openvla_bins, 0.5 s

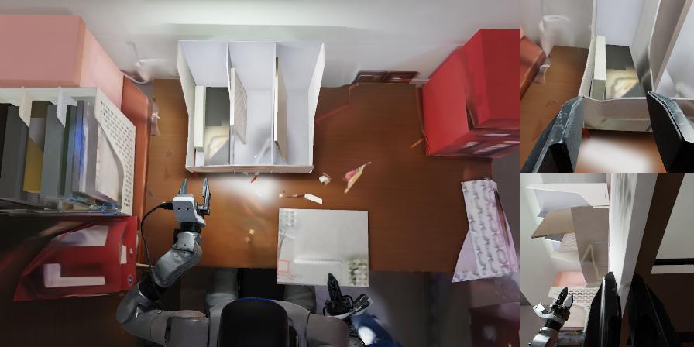R 192 280 1135, -21 -95 22, -1 23 97, 5. L -160 24 1037, 4 -90 43, 99 -1 -11, 45. Camera 1176, 0 -19 -98

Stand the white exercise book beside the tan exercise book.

129 118 108 128 129 128 0 128 128 128 128 128 128 141
